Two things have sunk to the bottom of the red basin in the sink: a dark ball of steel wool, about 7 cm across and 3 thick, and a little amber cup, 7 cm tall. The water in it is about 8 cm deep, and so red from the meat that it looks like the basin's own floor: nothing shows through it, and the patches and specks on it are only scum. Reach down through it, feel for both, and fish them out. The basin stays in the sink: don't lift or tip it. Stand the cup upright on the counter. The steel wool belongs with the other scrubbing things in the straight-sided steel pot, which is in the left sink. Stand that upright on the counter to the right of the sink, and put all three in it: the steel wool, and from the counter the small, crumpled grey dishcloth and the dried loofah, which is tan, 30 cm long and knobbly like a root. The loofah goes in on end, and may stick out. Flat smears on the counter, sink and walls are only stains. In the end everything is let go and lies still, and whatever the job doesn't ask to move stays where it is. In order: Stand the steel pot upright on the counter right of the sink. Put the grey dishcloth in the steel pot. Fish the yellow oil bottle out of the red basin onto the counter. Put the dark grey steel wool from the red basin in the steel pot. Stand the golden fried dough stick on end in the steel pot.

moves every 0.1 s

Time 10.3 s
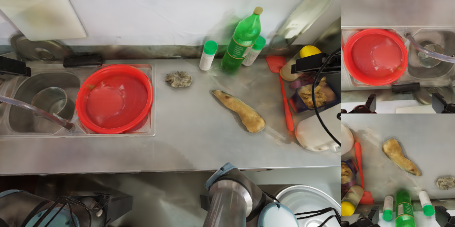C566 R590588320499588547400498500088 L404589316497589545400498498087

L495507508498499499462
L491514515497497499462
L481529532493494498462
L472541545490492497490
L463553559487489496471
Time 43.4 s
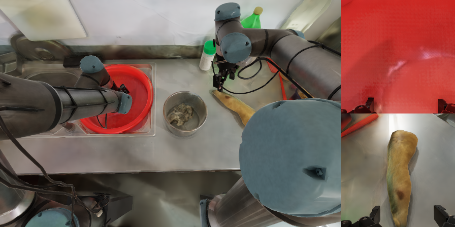C566 R565661354525594476432500427084 L434709356508600500414507449087

L502511499
L502511499
L502511499
L501511499
L501511499
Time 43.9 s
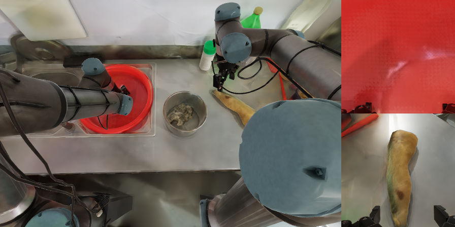C566 R565661354525594476432500427084 L435712356508600500414507449087

L501510499
L501510499
L502510499
L502511499
L502512499
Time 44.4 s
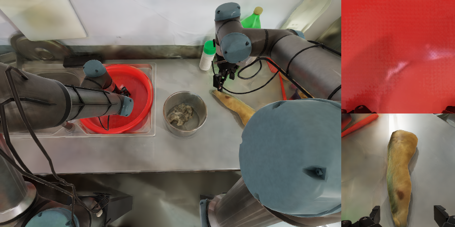C566 R565661354525594476432500427084 L435714356508600500414507449087

L502512499
L501511499
L501509499
L501508499
L501508499
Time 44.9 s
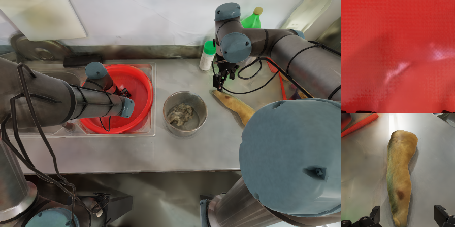C566 R565661354525594476432500427084 L435717356508600500414507449087

L501508499
L501508499
L501507500
L501507500
L501507500
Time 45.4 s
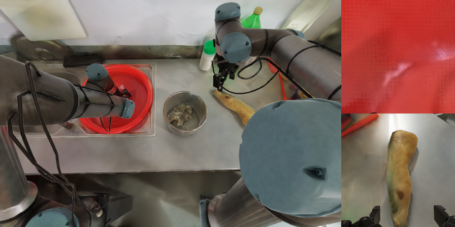C566 R565661354525594476432500427084 L435719356508600500414507449088

L501507500
L500500500
L500500500
L500499499
L500498499
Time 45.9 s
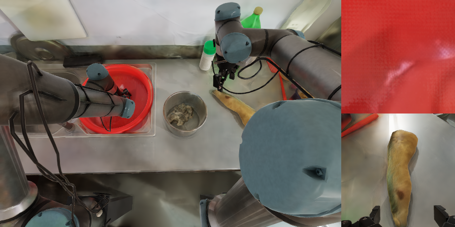C566 R565661354525594476432500427084 L436719357508600500414507449088

L500498499
L500495498
L500492497501499500500
L500490498501499500482
L500490498501499500482
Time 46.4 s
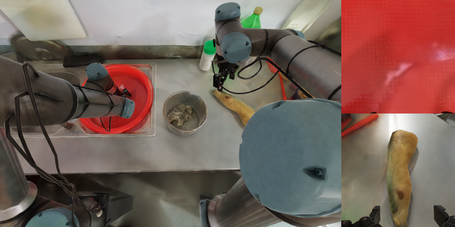C566 R565661354525594476432500427084 L435718356508600500415507448088

L500491499501500500460
L500492499500500500460
L500494499500500500460
L500495499500500500465
L500497500500500500473
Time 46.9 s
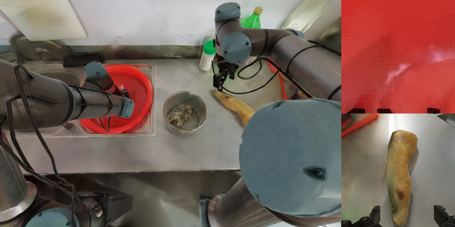C566 R565661354525594476432500427084 L435716356508600501415507448046

L500498500500500500486
L500499500500500500491
hold
hold
hold
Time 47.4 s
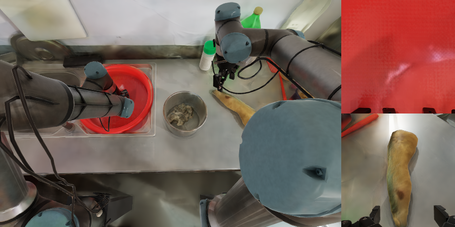C566 R565661354525594476432500427084 L435716356508600501415507448034

L499484500500500500540
L497470500500500500540
L496459500500500500540
L496454500500500500540
L496453500500500500540
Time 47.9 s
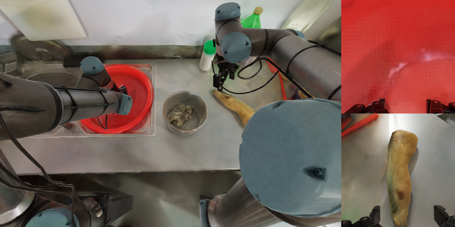C566 R565661354525594476432500427084 L435707356508600500415507448064

L496454500500500500531
L503464490500500500517
L510475480500500500513
L518485469500500500508
L525493459
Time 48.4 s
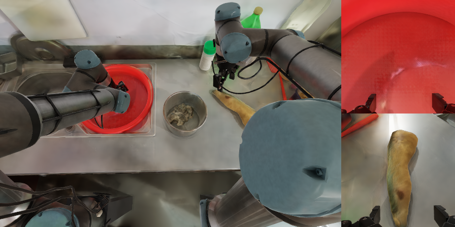C566 R565661354525594476432500427084 L436697352508600500415507448088

L523502464
L519509471
L512509482
L507508490
L504505495
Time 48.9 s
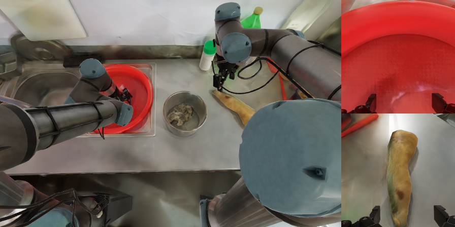C566 R565661354525594476432500427084 L441698344508600501415507448087

L502503497
L501502498
L500502499
hold
hold
L500505500
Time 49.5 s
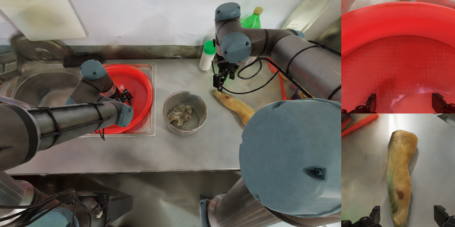C566 R565661354525594476432500427084 L442699343508600500415507448087

L500508500499500500500
L500507500
L501510500
L501511500
L502511501
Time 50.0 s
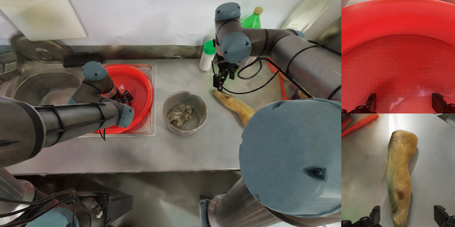C566 R565661354525594476432500427084 L442702343508600500415506448087

L502511501
L502510500
L501510500
L501510500
L501509500
